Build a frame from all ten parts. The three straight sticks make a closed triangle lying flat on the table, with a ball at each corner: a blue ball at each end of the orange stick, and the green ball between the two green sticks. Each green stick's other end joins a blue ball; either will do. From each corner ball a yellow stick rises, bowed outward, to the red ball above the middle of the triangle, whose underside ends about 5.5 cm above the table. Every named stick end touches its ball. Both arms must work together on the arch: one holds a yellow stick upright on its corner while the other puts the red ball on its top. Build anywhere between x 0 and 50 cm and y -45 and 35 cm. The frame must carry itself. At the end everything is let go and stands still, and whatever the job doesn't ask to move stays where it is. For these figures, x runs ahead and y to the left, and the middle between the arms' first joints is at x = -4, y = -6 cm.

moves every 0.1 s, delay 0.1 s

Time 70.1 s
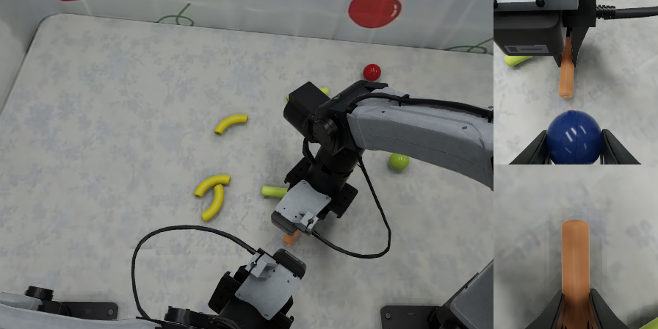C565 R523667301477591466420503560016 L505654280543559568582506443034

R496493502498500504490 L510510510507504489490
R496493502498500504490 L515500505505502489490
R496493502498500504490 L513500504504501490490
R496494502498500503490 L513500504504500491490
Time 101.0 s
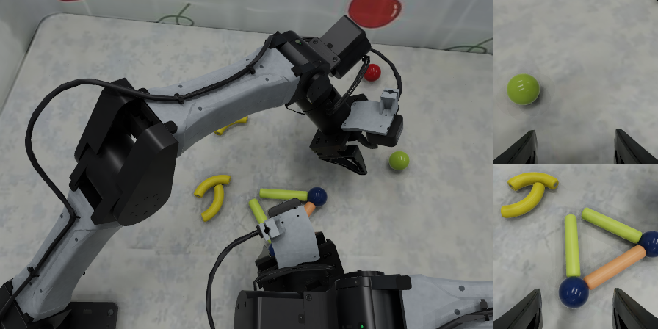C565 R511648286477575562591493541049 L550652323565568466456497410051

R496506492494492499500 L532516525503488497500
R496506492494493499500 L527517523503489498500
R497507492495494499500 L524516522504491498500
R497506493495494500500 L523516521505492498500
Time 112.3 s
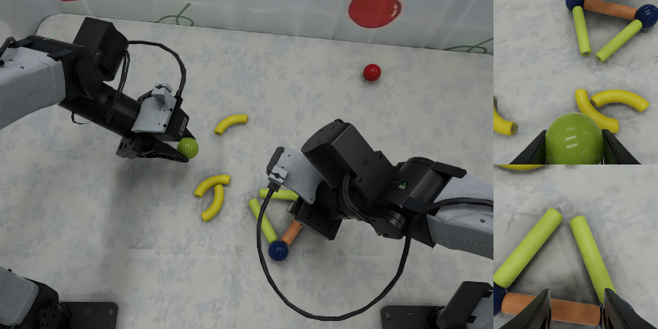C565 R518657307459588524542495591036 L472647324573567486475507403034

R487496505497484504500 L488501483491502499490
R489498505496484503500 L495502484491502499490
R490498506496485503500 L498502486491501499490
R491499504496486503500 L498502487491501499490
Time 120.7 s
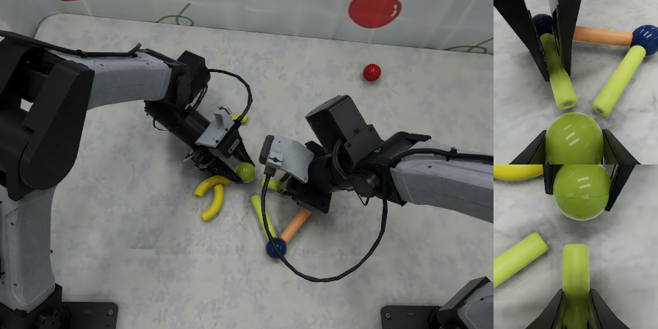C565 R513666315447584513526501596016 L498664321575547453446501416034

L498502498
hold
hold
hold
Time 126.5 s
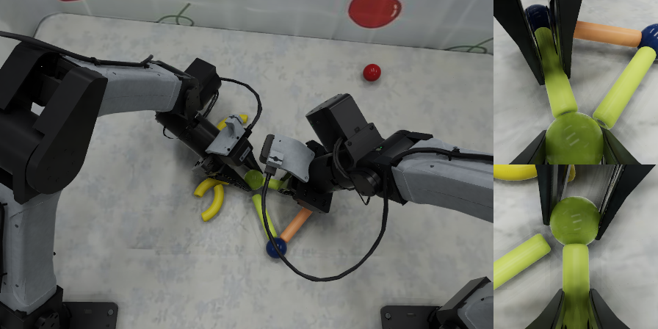C565 R513665315447584513527502596016 L502667319574548453446500416034

L501497500
L501497500
L501498500
L498498501
L495498502
L494498502
L494498501
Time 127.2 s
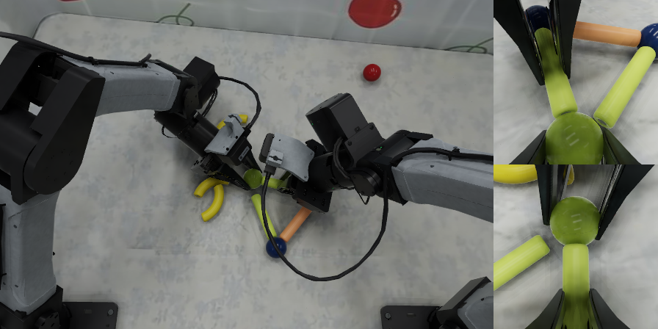C565 R513665316447583514527501596016 L501666319574548453446501416034

R502502498 L494499501
R502502498 L496500500
R503503498 L497500500
R503503498 L497500500
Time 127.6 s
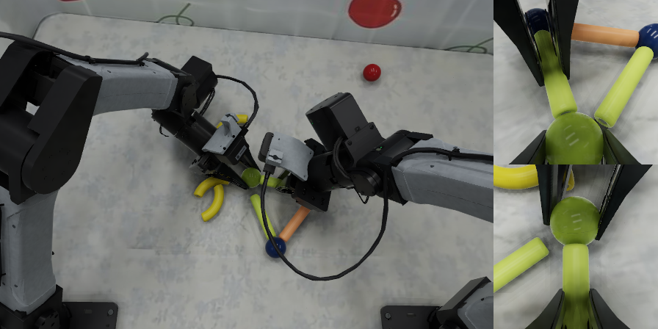C565 R512665316445583514526501597016 L501666320575547453446502416034

R503503498 L497500500
R503503498 L497500500
R503503499 L497500500
R503503499 L497500500
R503503499 L497500500
R503503499 L498500500
R503502499 L498501500
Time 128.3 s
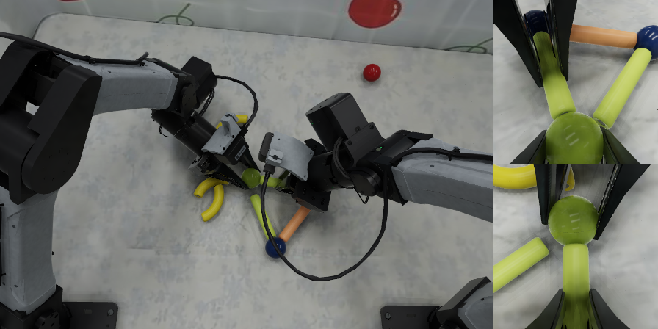C565 R512665316445583514526501597016 L500665319575547452446501416034

R503502499 L499502501
R503502499 L499503501
R503502499 L499504501
R502502499 L499504501
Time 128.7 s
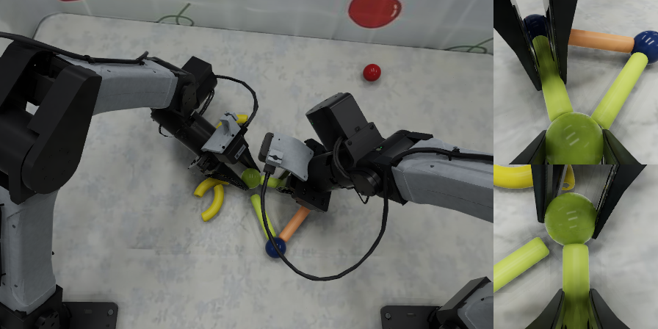C565 R513665316446583514526501596016 L500665319575546452446500416034

R502502498 L499504501
R502502498 L499505502
R500501498 L500505502
L499505502
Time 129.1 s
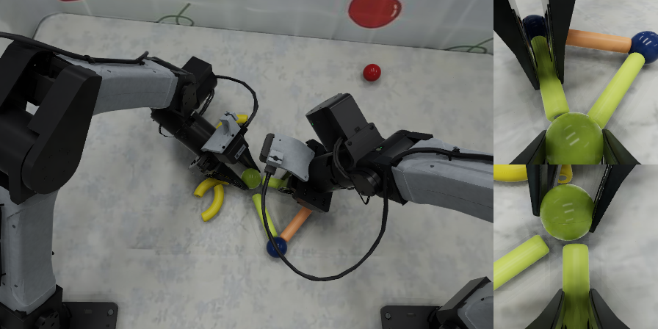C565 R514665316448584514527501596016 L500665319575546452446500416034

R498499500 L499505501
R498499500 L499505501
R498499500 L499505501
R498499500 L499504501
L499504500
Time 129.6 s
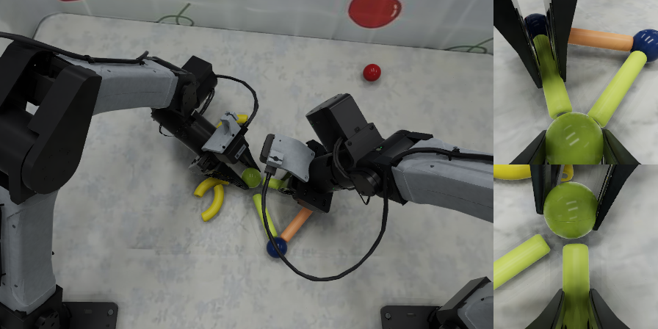C565 R514666315448584514527501596016 L501665319574547452446501416034

R498499500 L499503500
R498499500 L499503500
R498499500 L499503500
R498499500 L500503499
R498499500 L499503501
L499504502
L500503501
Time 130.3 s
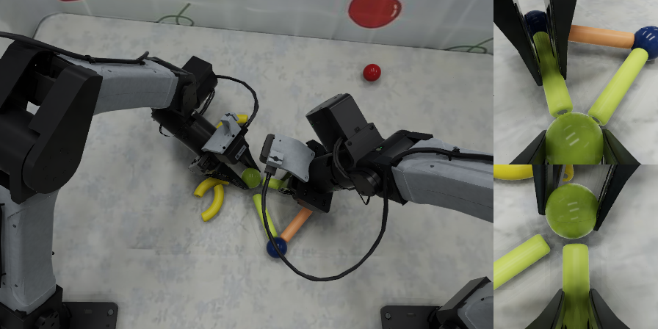C565 R514666315448584514527501596016 L500666319574547452446500416034

L502501500
L503499500
L503498500
L503498500
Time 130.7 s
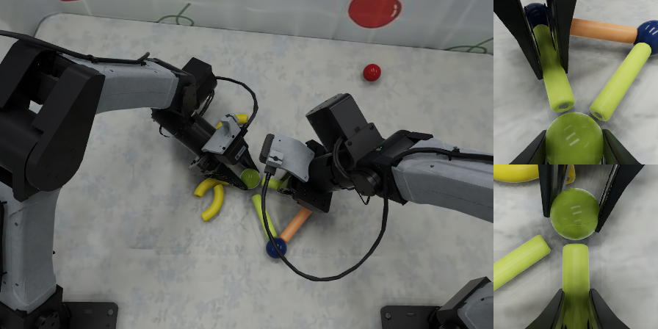C565 R513665315447584513527501596016 L500667319574547452446500416034

L503498500
L502498500
L503498499
L502497500
L502498500
L501498501
L501498500
L501498501
L501498500
L501498500
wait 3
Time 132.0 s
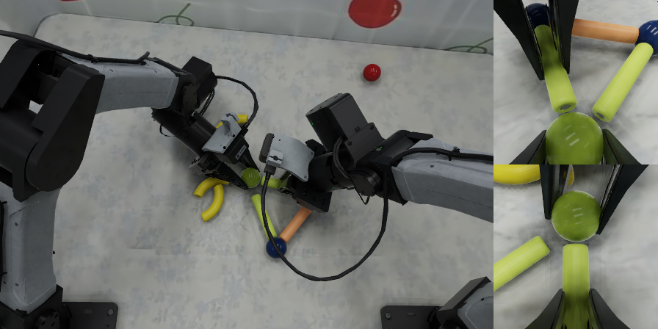C565 R513665315447583514527501596016 L500667320574547452446500416034

hold
hold
hold
L499498500
L498497500
L499497500
L501497498
L501497498
L501497499
L500497499
L500497499
L500497499
L500497500
L500497499
L500497499
L500497499
L500497500
L500497499
L500497499
L500497499
L500498499
L500498499
L500498500
L500498500
L500498500
L500498500
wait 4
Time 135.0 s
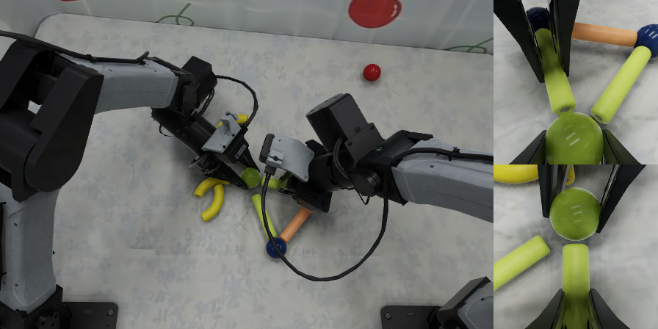C565 R513665315447584514527501596016 L500666320574547452446499416034

hold
L502500500
L504500499
L505500499
L506500499
L506500499
L505500499
L504500500
L504500500
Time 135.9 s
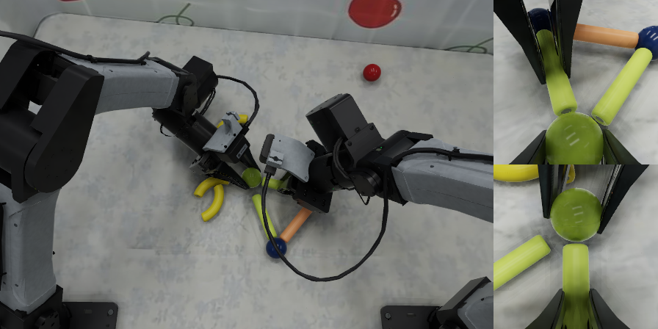C565 R513665315447584513527501596016 L501666319574547452446499416034

L504501500
L504500500
L503500500
hold
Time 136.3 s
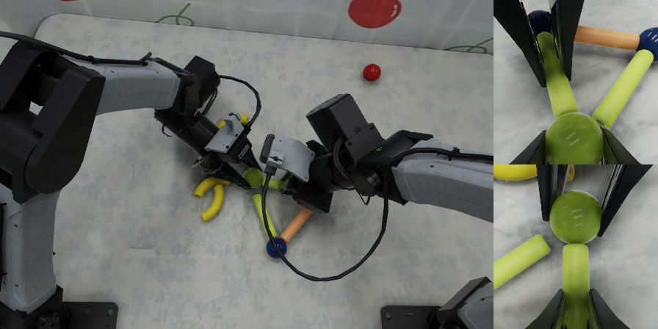C565 R514666315448584513527501596016 L502666319574547452446500416034

R498498501
R498498501
R498498501
R498498501
R498498501
R498498501
R499498501
R499499501
R498499501
R499498501
R499499501
R499499501
R499499501
R499499501
R499499501
R499499501
R498499501
R498499501 L497502500
R498499501 L494502501
R499499500 L494503500
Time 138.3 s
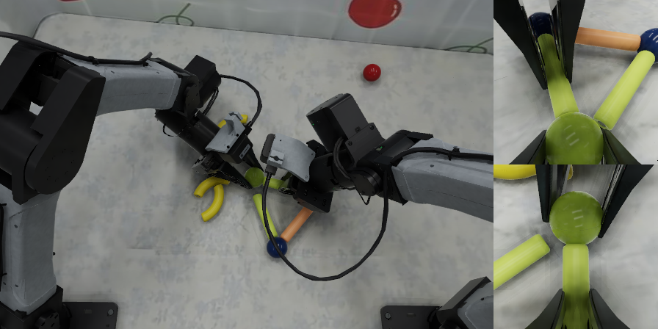C565 R514666315447584514527501596016 L502666320575547453446501416034

L494504499
L495504498
L496504497
L496504497
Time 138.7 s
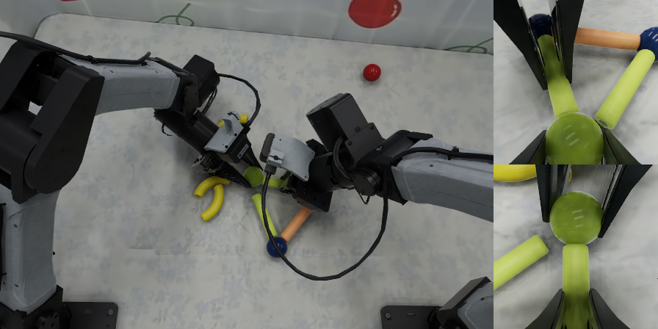C565 R514666316447584514527501596016 L502665320575547453446502416034

L496504497
L496504497
L496504497
L496504497
L497504498
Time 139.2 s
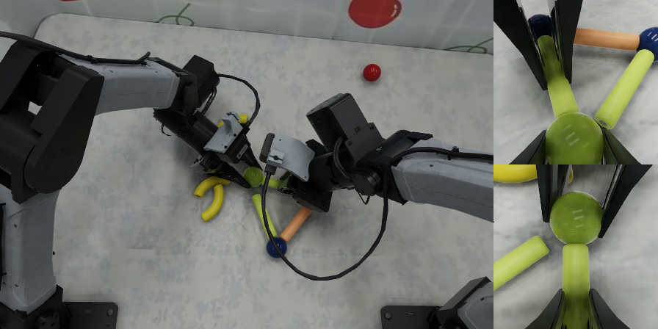C565 R513666316447583514527501596016 L501665320575546453446502416034

L497504498
L498504499
L498504499
L498504499
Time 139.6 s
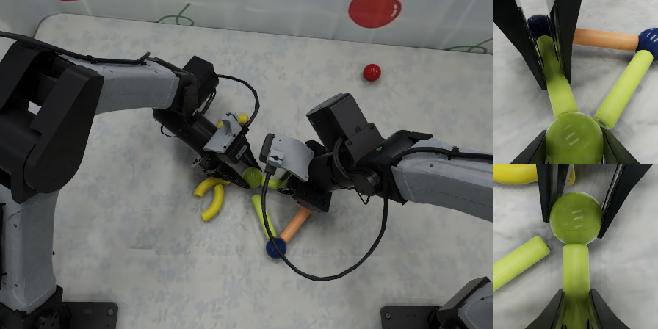C565 R513665315446583513526502596016 L501665319575546452446501416034

L498504499
L498504499
L499504500
R502500501 L499503500
R502500501 L499503500
R502501500 L499502500
R502501500 L500502500
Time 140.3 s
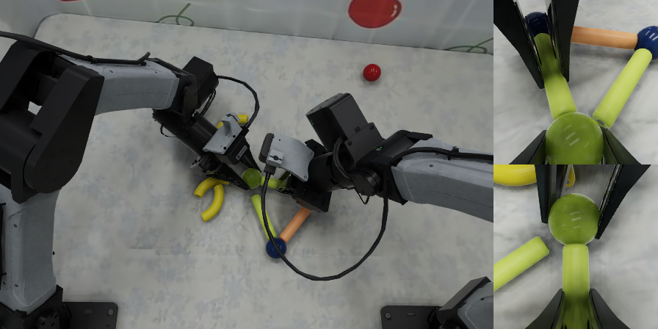C565 R513665315446583513526502596016 L501666319574547452446501416034

R502500500 L500502500
R502500500
R502500500
R502500500
R502500500
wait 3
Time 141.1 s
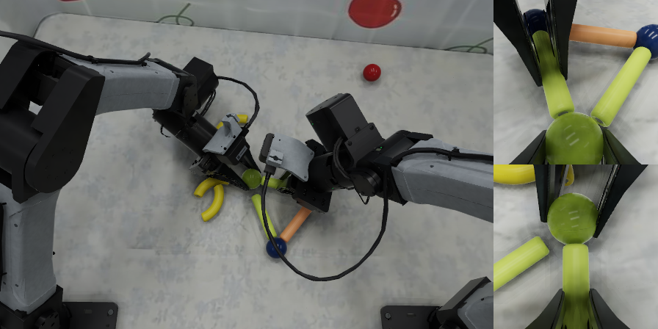C565 R513665315447583514527501596016 L501666319574547452446500416034

hold
L500500501
L500499502
L504497501
R497499502 L507495501
R497499502 L507495501
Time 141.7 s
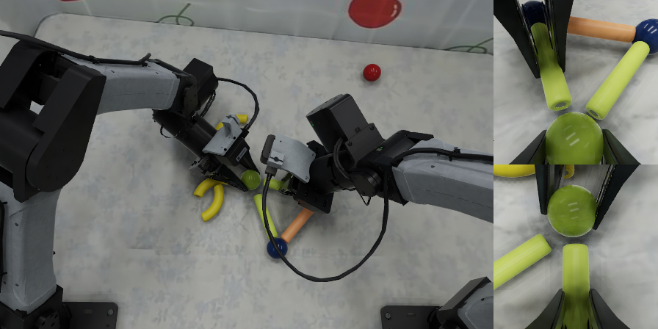C565 R514666315448584513527501596016 L500667319573548452446499416034

R497499501 L507495501
R497499501 L506495502
R497499501 L506495502502501498490
R497499501 L506495503502501497490
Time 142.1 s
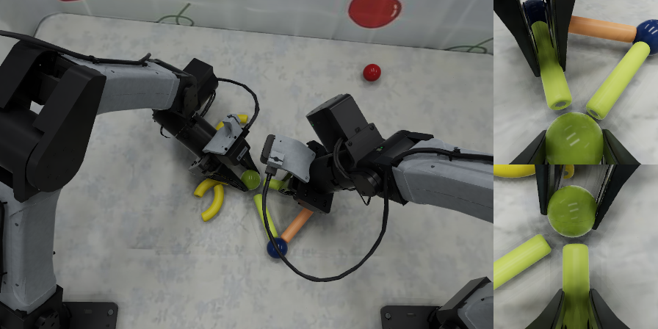C565 R514666315448584514527501596016 L500667319573548452446498416034

R498499501 L506495503502501497490
L506495503502500497490
L505495502
R498500499 L505495502
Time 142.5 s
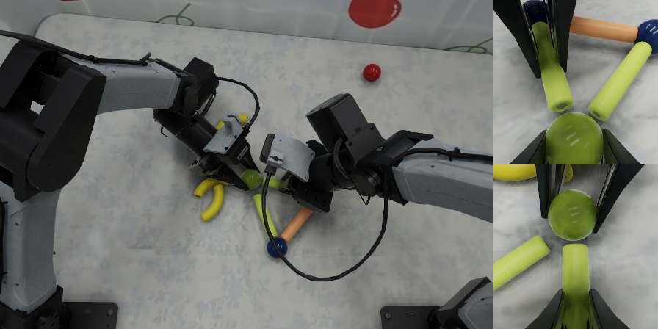C565 R514665315448584514527501596016 L500667319573548452446498416034

R498500499 L504495501
L504495501
L503495501
L503495501
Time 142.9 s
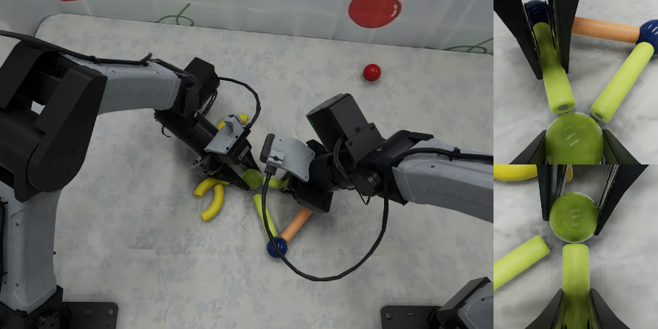C565 R514665315447584514527501596016 L501667319573548452446499416034

L502495501
L501496501
L501496501
L501496501
L501496501
L501496501
L501496501
L501496501
L501496501
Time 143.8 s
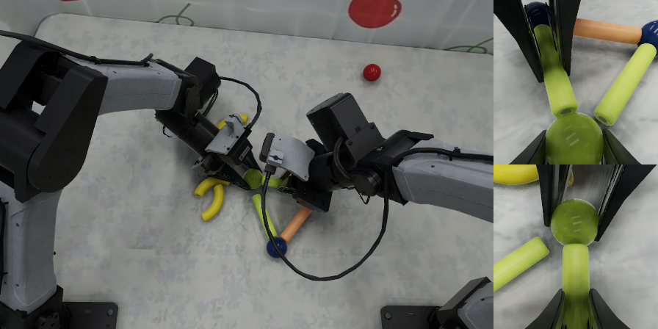C565 R513665316447583514527501596016 L501667320574548453446500416034

L501496501
L500497501
L500497500
L498497501
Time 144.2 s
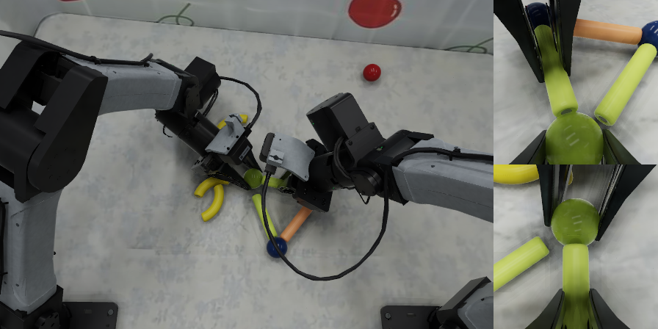C565 R513665316447583514527501596016 L501667320574548453446500416034

L496496502
L495496501
L495495500
L496495500
L497496499
R502502499 L498497499
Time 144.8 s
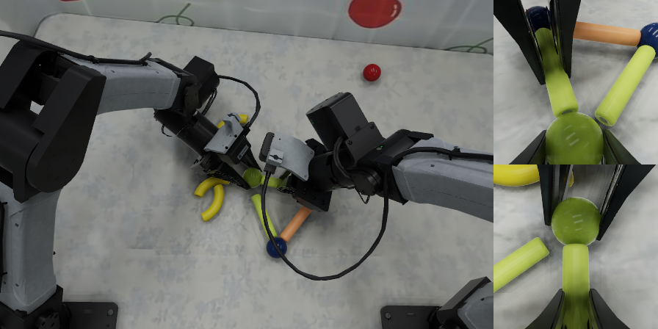C565 R513665316446583514527501596016 L501666320574547453446501416034

R502502499 L498497499
R502502499 L498497499
R502502499 L498497499
R502502499 L498497499
R502502499 L498498499
R502502499 L498498499
R502502500 L498500499
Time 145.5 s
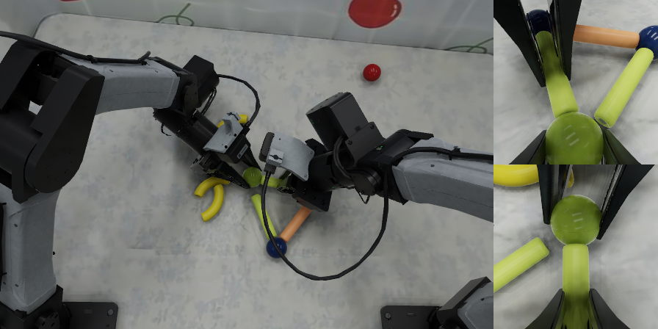C565 R513665316446583514527501596016 L501666320574547452446501416034

R502502499 L498501499
R502502499 L498502500
R501502499 L498502500
R502502499 L498502500
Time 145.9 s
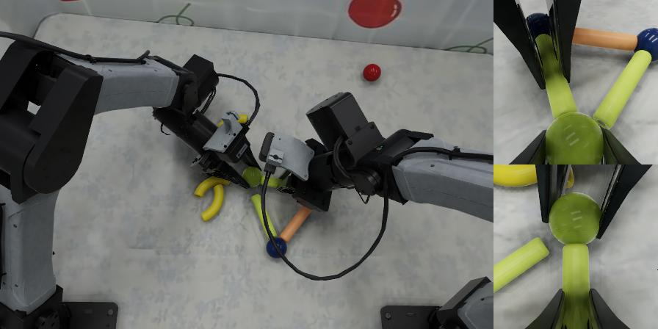C565 R513665316446583514527501596016 L501665320574547452446501416034

R502502500 L498503500
R502502500 L499503500
R502501499 L499503500
R501501499 L499503500
L499503500
L498503500
L498503500
L498504500
L499503500
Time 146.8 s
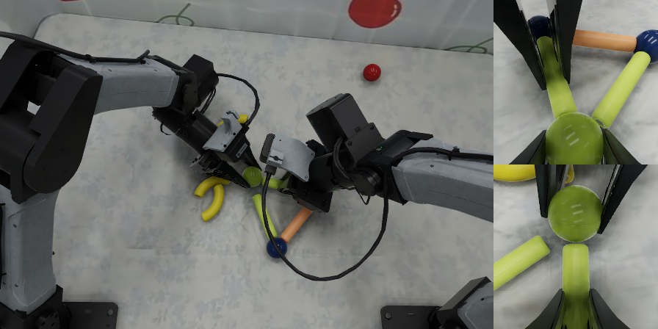C565 R514666315447584513527501596016 L501665320575546452446501416034

R499498501 L499503499
R498498501 L499503499
R498498501 L499503499
R498498501 L499503499
